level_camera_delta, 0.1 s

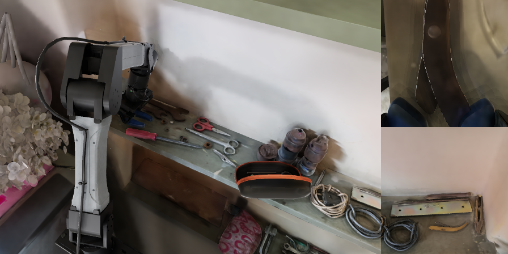R 506 387 172, 39 54 75, 88 2 -48, 98. L -186 655 661, -28 96 7, 46 7 88, 68. Camera 1149, 0 74 68, 100 -1 0

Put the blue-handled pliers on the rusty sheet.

L504474505507499499459
